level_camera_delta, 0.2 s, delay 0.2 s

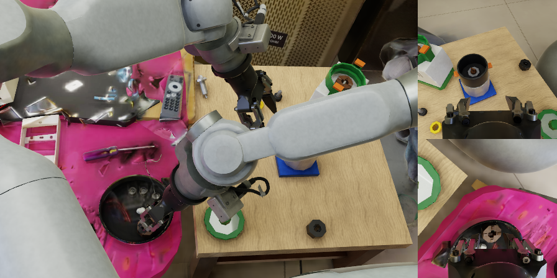R 1 840 311, -34 94 -3, -65 -26 -72, 42. L 221 724 480, 57 81 -13, -26 3 -97, 64. Camera 869, 12 85 51, 99 -14 0

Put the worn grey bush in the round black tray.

R522462504501500503508 L537465506512519518469
